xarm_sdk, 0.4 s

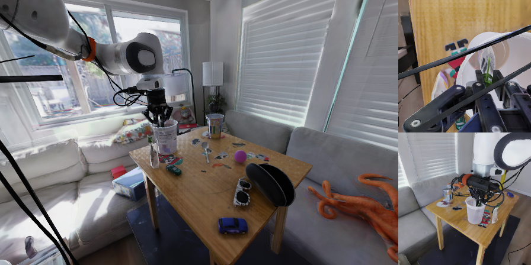R 516 181 123, 0 0 -100, 100 -10 0, 18. Camera 200 -388 357, 64 66 -38, 71 -70 -3
arm.set_servo_cartesian([516.4, 181.2, 123.5, -179.9, 0.3, 84.4])
arm.set_gripper_position(178)

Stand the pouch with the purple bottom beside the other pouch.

arm.set_servo_cartesian([518.8, 181.9, 216.3, -179.7, 0.1, 84.3])
arm.set_gripper_position(3)
